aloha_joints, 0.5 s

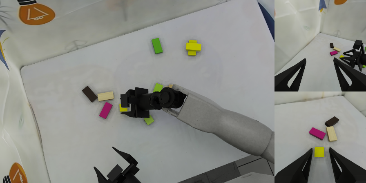R joints -10 -12 45 89 7 -33 35, 469 175 26, 24 73 -64, 95 -31 1, 49. L joints -49 13 -7 -136 17 13 -40, 311 286 171, 84 40 -37, 43 -90 0, 80. Camera 295 185 1251, 17 -6 -98, -35 -94 0
[-0.855, 0.222, -0.115, -2.382, 0.299, 0.228, -0.703, 0.88, -0.176, -0.205, 0.784, 1.560, 0.120, -0.576, 0.606, 0.55]

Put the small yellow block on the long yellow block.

[-0.861, 0.226, -0.105, -2.383, 0.306, 0.229, -0.699, 0.89, -0.172, -0.200, 0.786, 1.547, 0.120, -0.567, 0.598, 0.00]
